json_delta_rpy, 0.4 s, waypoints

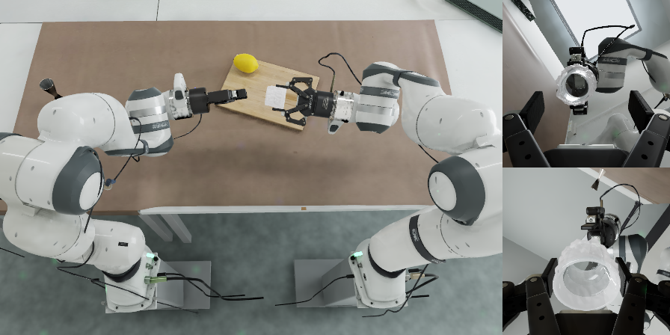R 416 -69 231, 17 99 1, -88 16 -46, 64. L 419 19 249, 10 -99 9, -51 3 86, 84. Camera -194 20 1148, 39 -1 -92, -2 -100 1

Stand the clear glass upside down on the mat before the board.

{"right": {"position": {"x": 11.6, "y": 5.9, "z": 22.0}, "rotation": {"roll": 3.6, "pitch": -3.3, "yaw": -1.0}, "grip": 0.27}, "left": {"position": {"x": -0.1, "y": -0.1, "z": -0.2}}}
